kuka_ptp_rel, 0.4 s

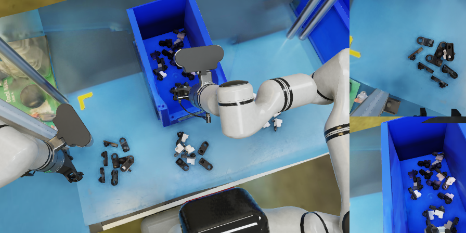R joints 75 86 -118 -106 -121 -99 272, 393 -56 171, 46 9 -88, -9 -98 -15, 21. L joints -48 -52 114 102 85 97 -157, 289 277 149, 0 0 -100, -95 -32 0, 44. Camera 134 53 908, 26 -8 -96, -30 -95 0

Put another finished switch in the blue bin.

R: PTP_REL {A1 -0.62, A2 6.36, A3 -4.34, A4 16.41, A5 -11.42, A6 7.54, A7 -5.02}
R: GRIP(0.0)
L: GRIP(44.6)
